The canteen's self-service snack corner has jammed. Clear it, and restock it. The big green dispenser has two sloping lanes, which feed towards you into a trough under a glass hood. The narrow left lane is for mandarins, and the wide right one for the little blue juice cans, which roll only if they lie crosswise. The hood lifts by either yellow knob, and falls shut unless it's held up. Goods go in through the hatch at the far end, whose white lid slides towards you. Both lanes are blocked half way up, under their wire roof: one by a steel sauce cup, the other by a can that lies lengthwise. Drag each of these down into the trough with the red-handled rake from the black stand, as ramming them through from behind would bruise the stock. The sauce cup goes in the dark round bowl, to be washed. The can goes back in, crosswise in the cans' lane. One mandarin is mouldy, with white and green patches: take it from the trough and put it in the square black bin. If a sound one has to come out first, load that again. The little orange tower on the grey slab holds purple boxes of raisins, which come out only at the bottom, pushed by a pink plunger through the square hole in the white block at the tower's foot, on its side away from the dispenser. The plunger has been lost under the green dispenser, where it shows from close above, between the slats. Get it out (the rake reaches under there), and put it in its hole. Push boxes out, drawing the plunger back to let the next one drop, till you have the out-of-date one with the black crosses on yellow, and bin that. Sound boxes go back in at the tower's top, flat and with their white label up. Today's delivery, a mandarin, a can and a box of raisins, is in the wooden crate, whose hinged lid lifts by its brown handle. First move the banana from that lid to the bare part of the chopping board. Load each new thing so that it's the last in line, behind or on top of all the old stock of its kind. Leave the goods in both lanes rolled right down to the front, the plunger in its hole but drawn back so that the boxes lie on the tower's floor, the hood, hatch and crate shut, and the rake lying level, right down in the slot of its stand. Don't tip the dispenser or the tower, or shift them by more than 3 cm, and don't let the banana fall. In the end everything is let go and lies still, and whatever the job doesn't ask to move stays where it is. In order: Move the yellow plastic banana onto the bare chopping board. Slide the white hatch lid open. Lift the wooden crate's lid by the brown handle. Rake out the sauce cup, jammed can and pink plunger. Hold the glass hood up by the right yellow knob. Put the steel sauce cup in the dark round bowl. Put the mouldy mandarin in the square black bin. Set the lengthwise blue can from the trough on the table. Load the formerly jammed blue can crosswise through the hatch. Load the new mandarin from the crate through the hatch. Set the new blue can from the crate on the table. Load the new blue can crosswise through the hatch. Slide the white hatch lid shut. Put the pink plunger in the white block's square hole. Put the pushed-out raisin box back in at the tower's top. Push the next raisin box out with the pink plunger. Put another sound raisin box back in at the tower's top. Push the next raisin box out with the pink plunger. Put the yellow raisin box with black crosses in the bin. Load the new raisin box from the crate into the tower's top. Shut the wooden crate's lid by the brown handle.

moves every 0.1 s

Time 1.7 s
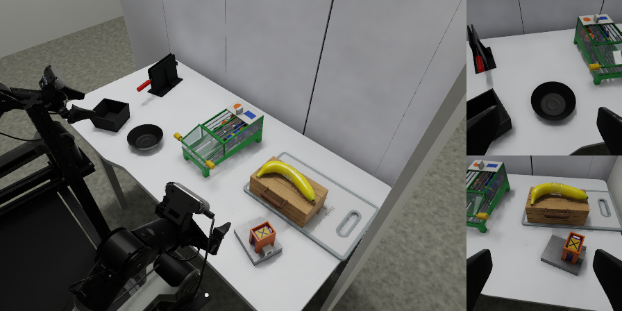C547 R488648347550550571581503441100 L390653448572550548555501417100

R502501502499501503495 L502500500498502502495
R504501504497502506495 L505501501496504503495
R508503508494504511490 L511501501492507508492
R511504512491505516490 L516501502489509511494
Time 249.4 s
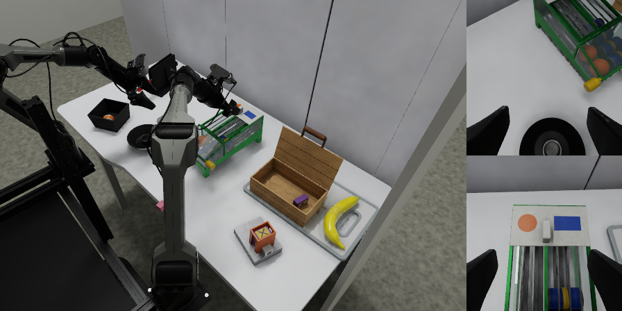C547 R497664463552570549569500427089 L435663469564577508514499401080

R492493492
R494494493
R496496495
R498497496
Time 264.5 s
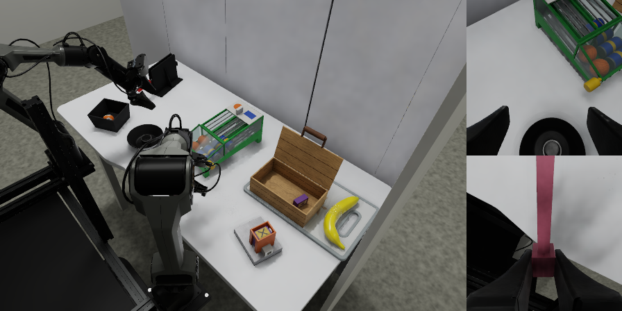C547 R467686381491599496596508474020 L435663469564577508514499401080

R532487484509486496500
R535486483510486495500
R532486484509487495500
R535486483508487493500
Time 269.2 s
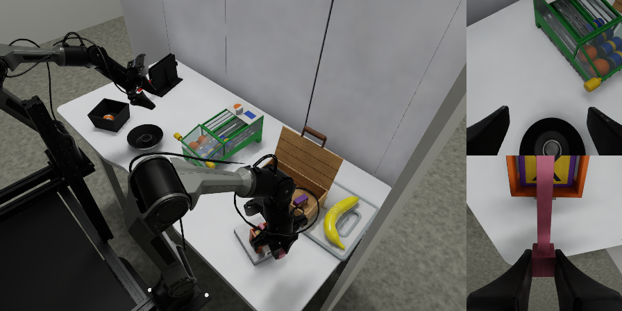C547 R531682342508598483587501549020 L435663469564577508514499401080

hold
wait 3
R504500493
R508500486
R514506476
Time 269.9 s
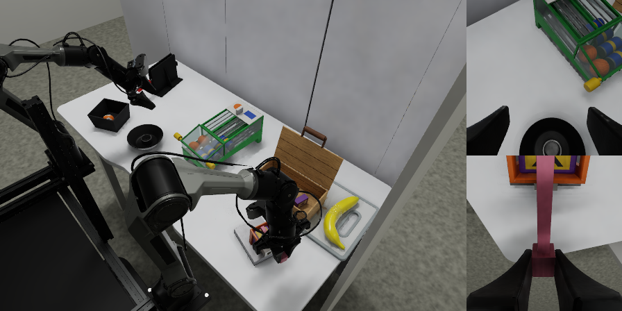C547 R532683339508598483588502548020 L435663469564577508514499401080

R518511470
R515511477
R510518484
R506524490
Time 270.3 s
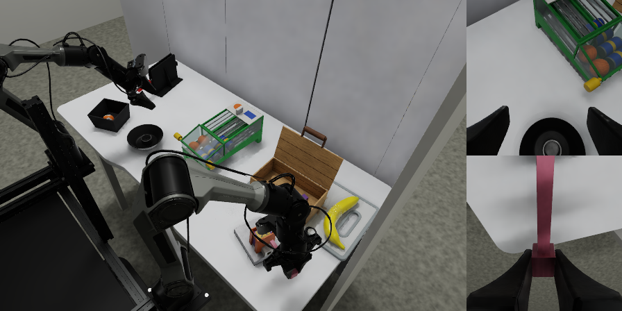C547 R537686331508598483588501548020 L435663469564577508514499401080

R503527492
R501521493
R499518496
R498517498
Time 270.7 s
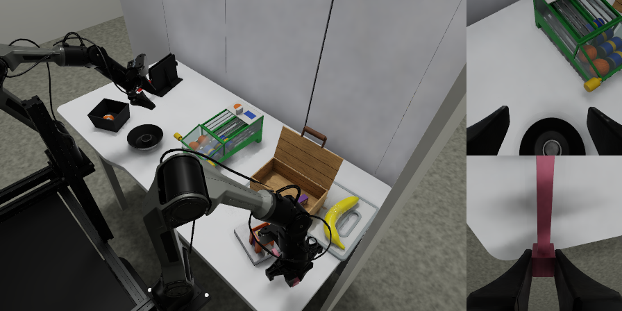C547 R539693329509598483587501549020 L435663469564577508514499401080

R497516499
R497514499
R497512499
R496510499
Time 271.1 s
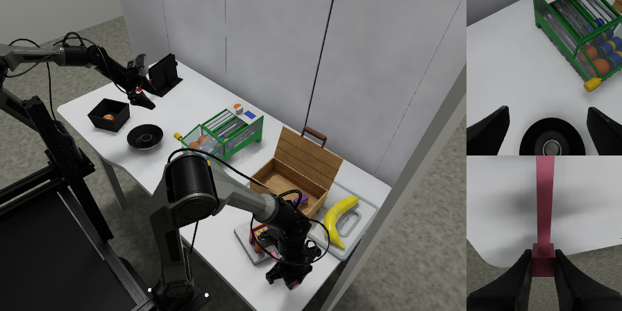C547 R539697329509598483587501549020 L435663469564577508514499401080

R496510500
R495510500
R495510500
R495508500
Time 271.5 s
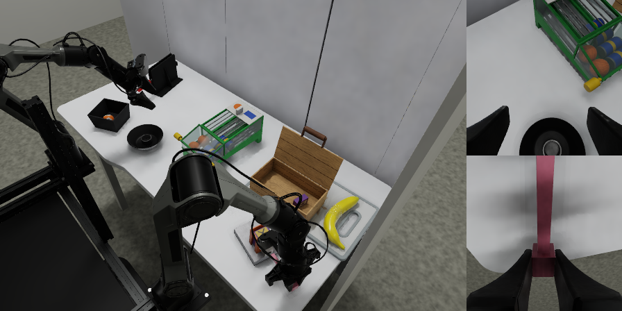C547 R539699329509598483587501549020 L435663469564577508514499401080

R496505500
R496504500
R495503500
R495503500
R495503500
R495502500
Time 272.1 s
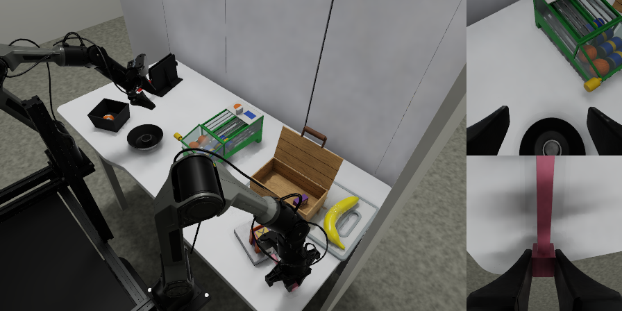C547 R539700329509598483587501549020 L435663469564577508514499401080

R495502500
R496502500
R497501500
R498501500
R498501500
R497501500
R497501500
R498501500
R498501500
R497501500
R497501500
R498501500
R497501500
R497501500
R497501500
R498501501
R498501500
R498501500
R498501500
R498501500
R498501500
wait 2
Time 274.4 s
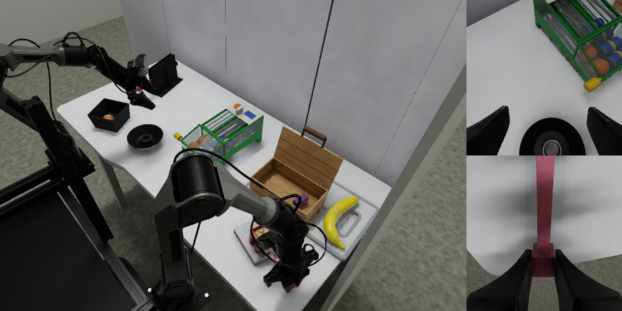C547 R538701329508598483587501549020 L435663469564577508514499401080

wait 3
R499499502
R499499504
R497499505
R496499507
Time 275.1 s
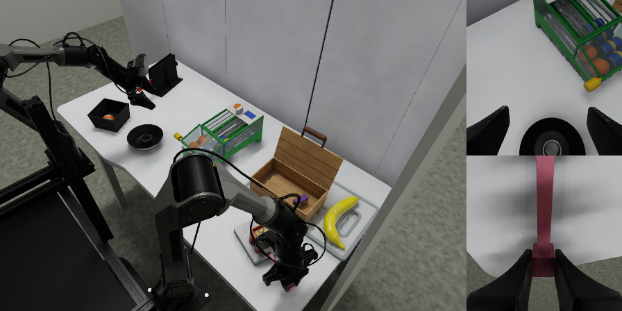C547 R538701330508598483588501548020 L435663469564577508514499401080

R496499507
R497498507
R498497506
R498497505
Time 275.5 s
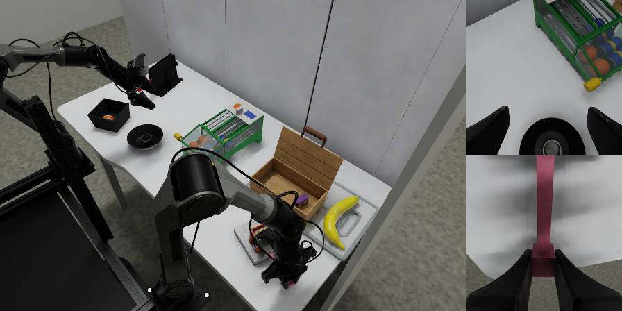C547 R537701331508598483587501549020 L435663469564577508514499401080

R498498505
R498499503
R498499503
R498499503
R498499503
R498499503
R499499503
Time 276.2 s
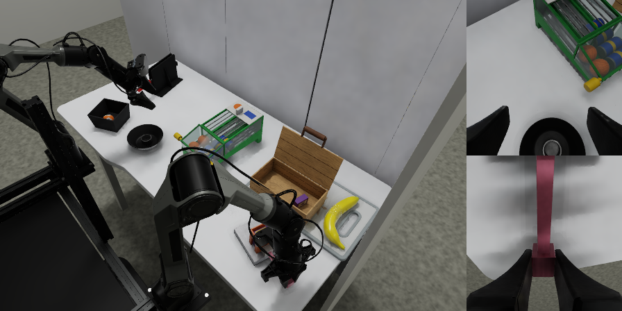C547 R537701332509598483587501549020 L435663469564577508514499401080

R499499501
hold
hold
R498499503
R497499506
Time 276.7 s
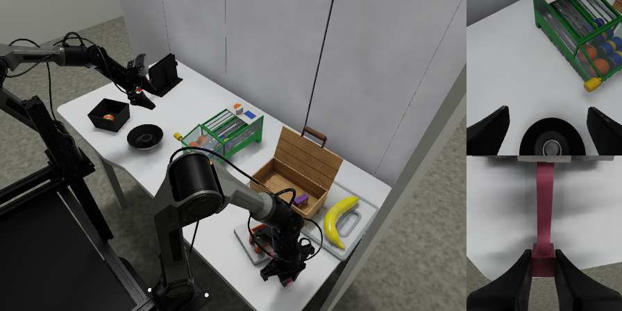C547 R537701333509598483587501549020 L435663469564577508514499401080

R493499512
R491499516
R489499519
R489499520
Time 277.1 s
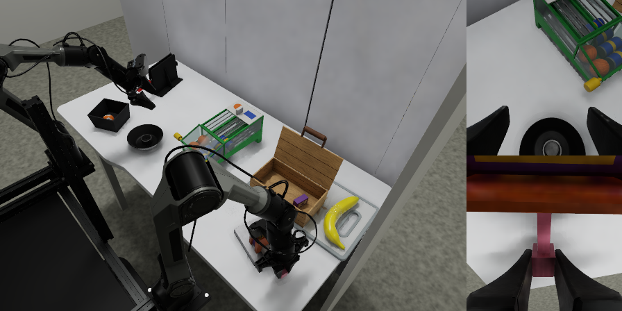C547 R533701339508598484587501549020 L435663469564577508514499401080

R489499520
R489499519
R492499515
R494499511
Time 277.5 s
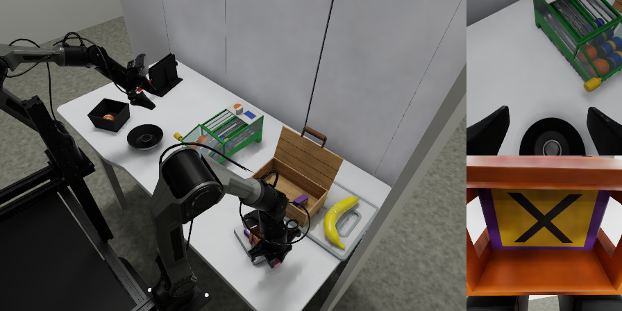C547 R530701345508598484587501549020 L435663469564577508514499401080

R497498505
R499498501
R500499499
R501499499
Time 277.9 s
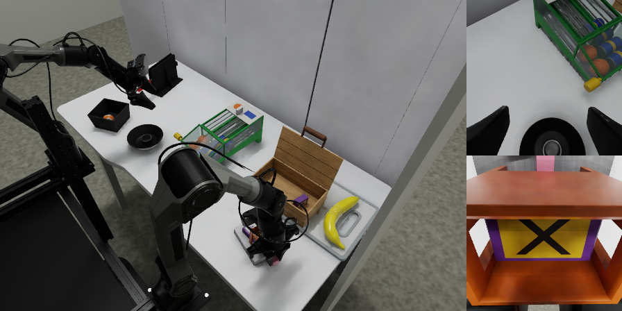C547 R529701346508598484588501548020 L435663469564577508514499401080

R503499496
R505499493
R509499485
R511498480
R511498483
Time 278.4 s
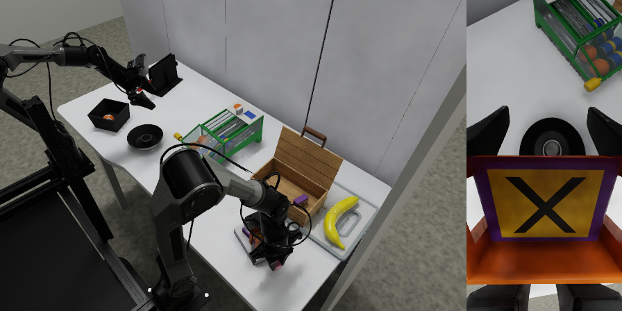C547 R531701342508598483588501548020 L435663469564577508514499401080

R510499485
R510499487
R509498487
R508498489
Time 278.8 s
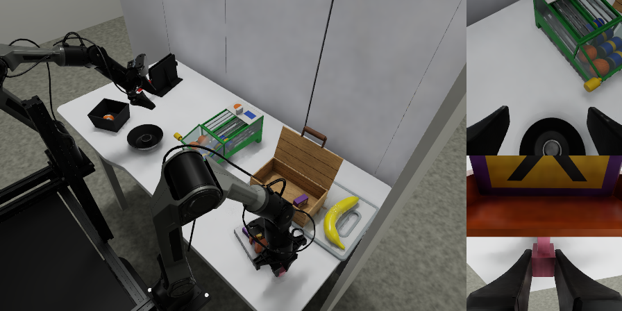C547 R533701339508598483588501548020 L435663469564577508514499401080

R508498490
R507498493
R507498492
R507498491
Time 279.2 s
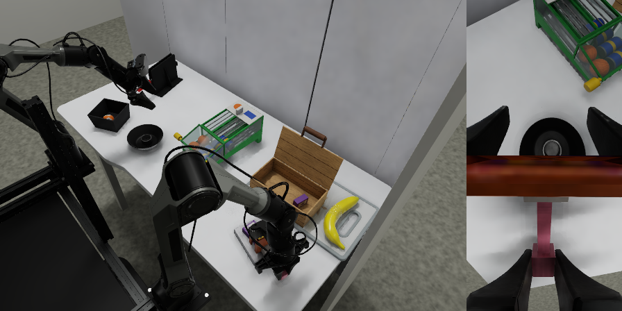C547 R534701337508598484588501548020 L435663469564577508514499401080

R507499491
R506499494
R505499496
R504499498
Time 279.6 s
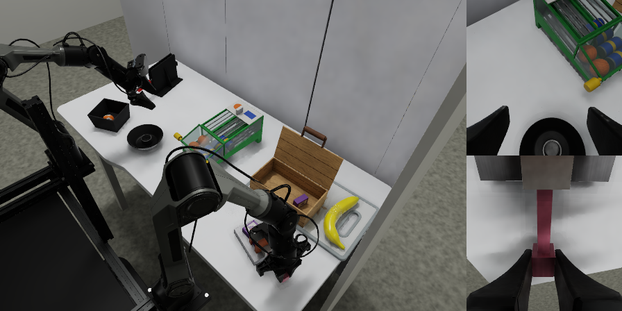C547 R535701335508598484588500548020 L435663469564577508514499401080

R504499498
R504499498
R504499498
R504499498
R503499498
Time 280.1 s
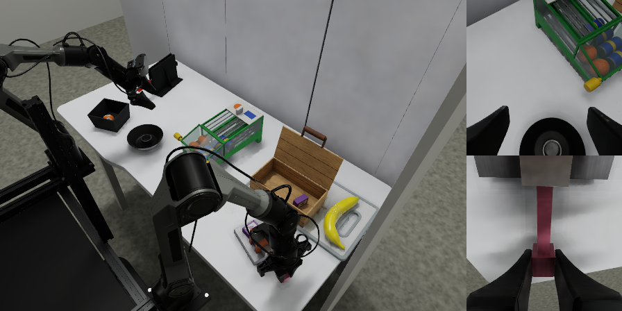C547 R535700335509598484587500549020 L435663469564577508514499401080

R502500499
hold
hold
R501500499500500499517
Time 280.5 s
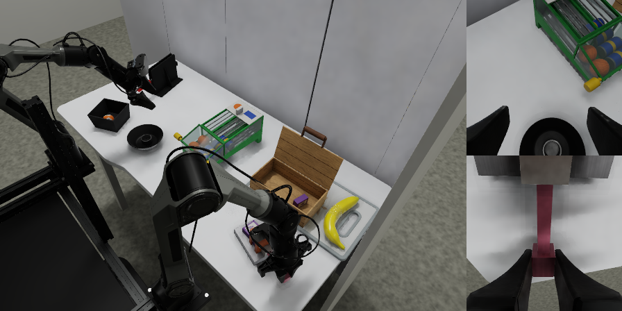C547 R535700335509598484587500549023 L435663469564577508514499401080

R501500499500500499517
R501500500500500500510
hold
hold
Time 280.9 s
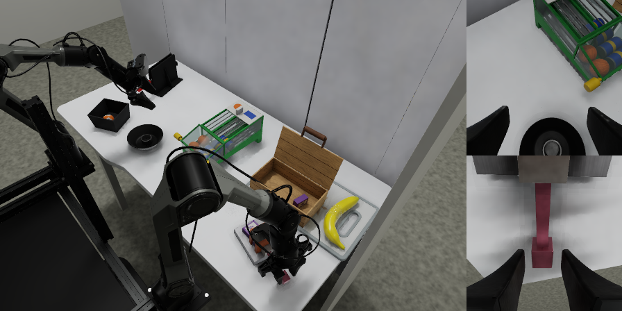C547 R536700335509598484587500549035 L435663469564577508514499401080

hold
R500493498
R500485498
R500469498500501499500
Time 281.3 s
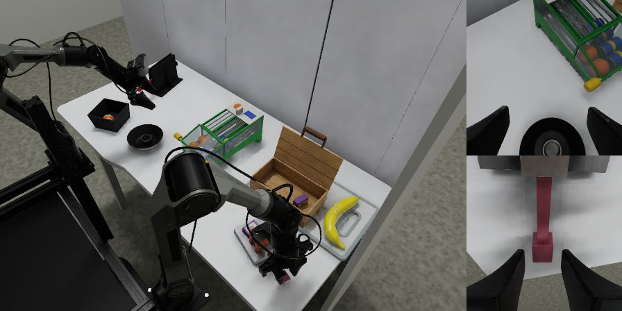C547 R536699334509598483587501550035 L435663469564577508514499401080

R500455498
R489451507504501496512
R478453516508500494512
R469464522510500492523
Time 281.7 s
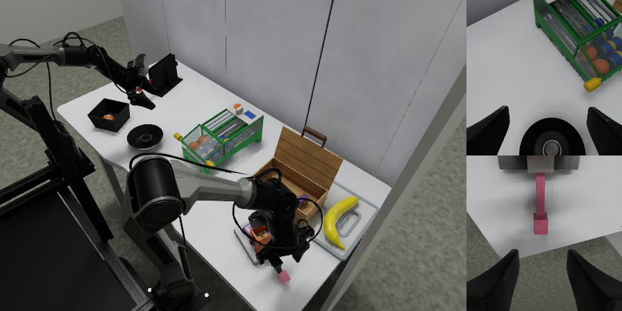C547 R533682337515598488587493548051 L435663469564577508514499401080

R465473525511499492517
R463480524512499492508
R474489516508500495500
R476493519509499498512
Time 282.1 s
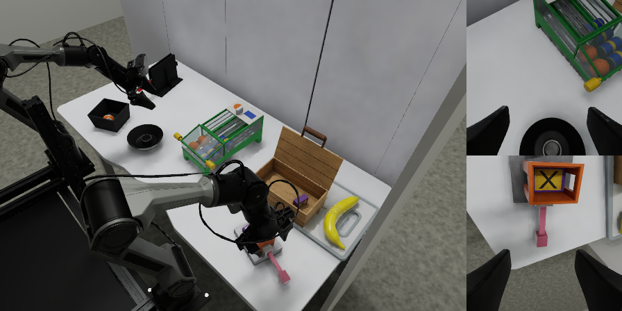C547 R524675344523597499585480549066 L435663469564577508514499401080

R474495525510498499512
R471495529511497500506
R475503534507498505500
R481510536503499510500
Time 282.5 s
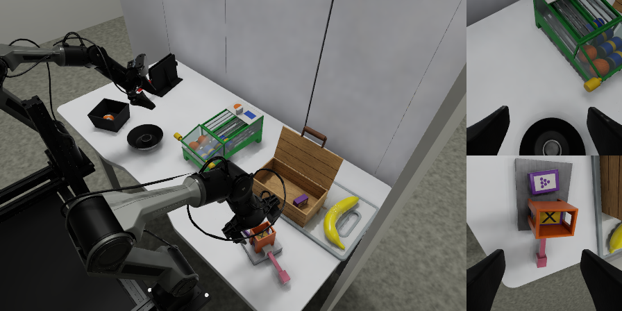C547 R516674353522597509583477551074 L435663469564577508514499401080

R486513533500500511500
R494515528498501511500
R499516523497502510500
R502515519496503509500
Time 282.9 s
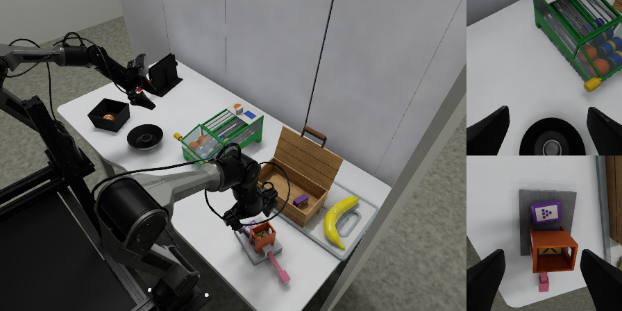C547 R515679362510599506585488551074 L435663469564577508514499401080

R502513517497503507500
R501511514497502506500
R500508510498501504500
R499507507498501503500
